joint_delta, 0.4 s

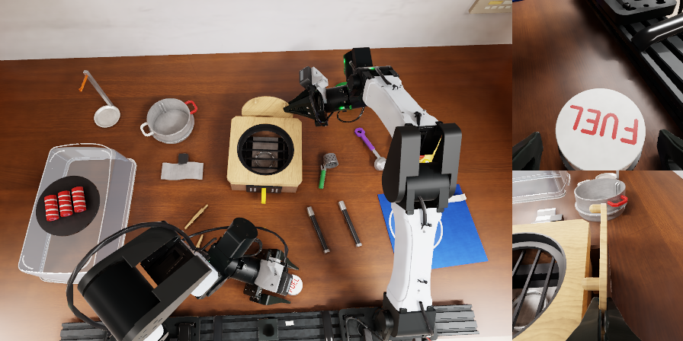R joints 2 143 115 -50 -69 -70, 501 -73 104, 5 94 -34, 99 -9 -10, 4. L joints -46 108 18 41 52 42, 92 -48 16, -30 -85 -44, -94 33 1, 72. Camera 67 26 796, 36 -1 -93, -4 -100 0

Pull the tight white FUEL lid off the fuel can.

R500507502498501502496 L500500500500500500499
